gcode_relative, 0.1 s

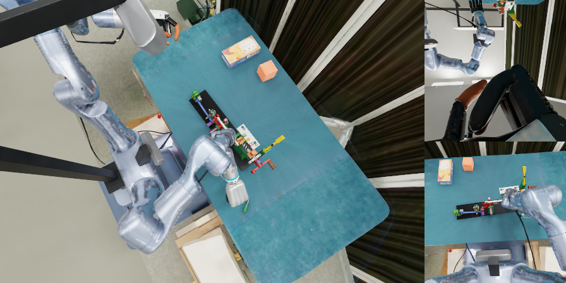R 298 -274 78, 45 1 -89, -10 -99 -7, 21, tips -35 95 112, -58 114 139, -43 77 79, -57 76 66, -73 78 56. L 332 305 402, 11 -99 -3, 99 11 1, 24, tips 13 95 118, 35 122 141, 30 83 80, 44 81 69, 59 84 56. Camera 197 -224 1051, 12 20 -97, 87 -50 0

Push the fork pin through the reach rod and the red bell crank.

T1 G91 G1 X-2.3 Y-9.5 Z-3.3 A-0.2 B-0.5 C3.9 S26.7
T2 G91 G1 X0.0 Y0.0 Z0.0 A0.0 B0.0 C0.0 S27.7
